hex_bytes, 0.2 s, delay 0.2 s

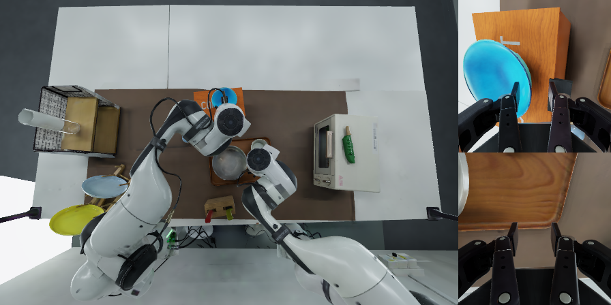R 172 744 -22, 25 96 -13, 95 -22 20, 40. L -18 660 253, -6 91 41, 10 42 -90, 40. Camera 874, 0 100 9, 100 0 0

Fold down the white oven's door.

7DD9F78FD5017C18CA51C8077FD8028008008008AB
